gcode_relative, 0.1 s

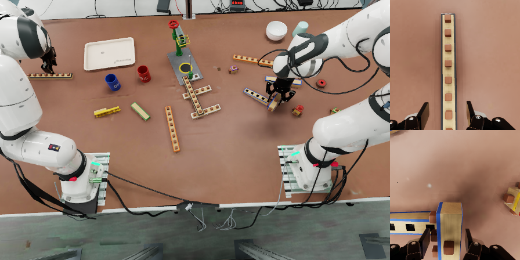R 297 -421 53, -26 8 -96, -62 -78 10, 54. L 557 751 73, 1 26 -97, 100 -5 -1, 57. Camera -257 11 1030, 39 -1 -92, -5 -100 -1

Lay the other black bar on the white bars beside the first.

T1 G91 G1 X2.7 Y-3.2 Z11.4 A0.5 B0.2 C0.0 S53.8
T2 G91 G1 X-0.7 Y0.1 Z1.3 A-0.5 B-0.5 C0.0 S57.6
